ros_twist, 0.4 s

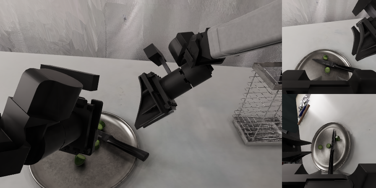R 353 -20 86, -12 77 -62, 68 -39 -62, 46. L 300 105 94, 81 -23 -53, -26 -97 2, 40. Camera -9 16 464, 78 -5 -62, 0 -100 8

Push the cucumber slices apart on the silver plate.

right_twist: {linear: {x: 0.001, y: -0.003, z: 0.024}, angular: {x: 0.00, y: -0.01, z: -0.01}}
right_gripper: {position: 0.045}
left_twist: {linear: {x: -0.033, y: 0.009, z: 0.021}, angular: {x: 0.02, y: -0.01, z: -0.01}}
left_gripper: {position: 0.041}
